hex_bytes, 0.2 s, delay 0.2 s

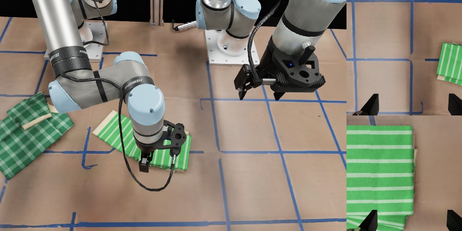R -27 712 264, 0 100 0, -16 0 -99, 87. L 248 473 333, 0 100 -6, -100 0 -3, 88. Camera 810, 6 86 50, 100 -7 0

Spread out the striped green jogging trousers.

8058017FF800800800006800800800800800800000
